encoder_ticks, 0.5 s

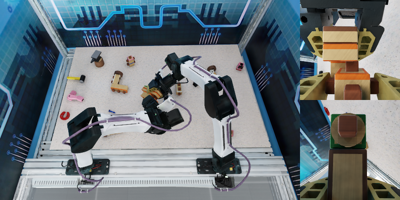R joints 25 121 98 -61 -61 32, 316 5 149, -34 81 -48, -25 -57 -78, 31. L joints -71 104 73 -38 -62 -10, 266 -2 156, 89 14 -44, -28 -59 -76, 53. Camera -165 -2 933, 49 1 -87, -1 -100 -2
2330,3428,3159,1351,1360,2409,31,1238,3235,2875,1613,1341,1936,53

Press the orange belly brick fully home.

2338,3423,3150,1341,1374,2406,18,1226,3213,2858,1576,1323,1893,40
